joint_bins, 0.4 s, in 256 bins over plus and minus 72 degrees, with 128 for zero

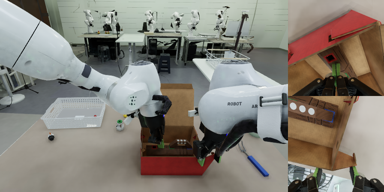R joints 7 -34 25 -157 16 122 0, 297 -232 86, 0 0 -100, 33 -94 0, 60. L joints -3 13 -47 -122 2 141 -118, 380 -70 66, 1 -22 -97, 93 -35 9, 0. Camera -99 -21 540, 88 4 -47, 5 -100 1

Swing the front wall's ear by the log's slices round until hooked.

133 134 125 131 124 130 108 173 128 128 128 128 128 128 128 1
